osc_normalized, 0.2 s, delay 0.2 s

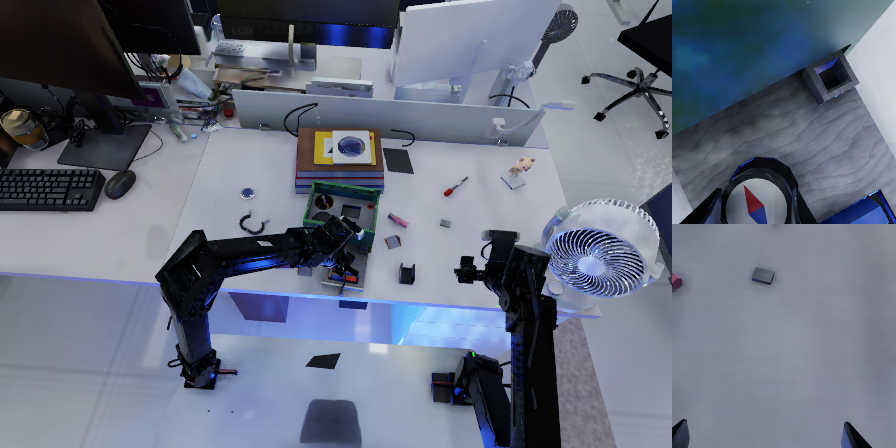R 252 -330 159, 71 0 -71, -1 -100 0, 71. L 302 4 43, 39 -29 -88, -59 -81 0, 33. Camera -137 9 932, 52 1 -85, 5 -100 2

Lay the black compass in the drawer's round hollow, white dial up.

[0.000, 0.000, 0.000, 0.000, 0.000, 0.000, -0.61, -0.003, -0.005, -0.012, 0.004, 0.000, 0.000, 0.49]
